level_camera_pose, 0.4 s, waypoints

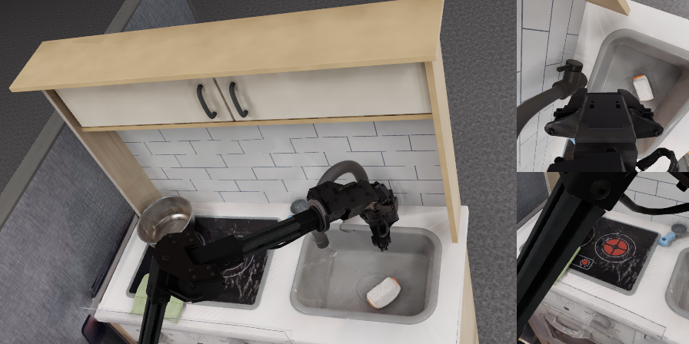R -61 810 597, 1 94 34, 8 34 -94, 41. Camera 957, -23 70 67, 95 31 0
R485703399501594534508534406041

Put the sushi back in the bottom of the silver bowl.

R482712390500600508542507409049
